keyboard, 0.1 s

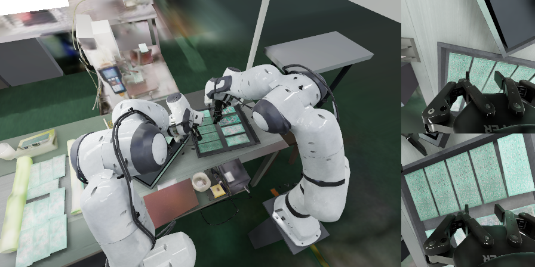R 88 878 750, -23 97 -11, 1 12 99, 57. L -18 863 615, 27 96 11, -47 3 88, 55. Camera 956, 0 81 59, 100 0 0

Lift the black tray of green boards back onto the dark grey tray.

R> a4 r1 s2 e1 l1 L> a15 r2 s1 q1 x6
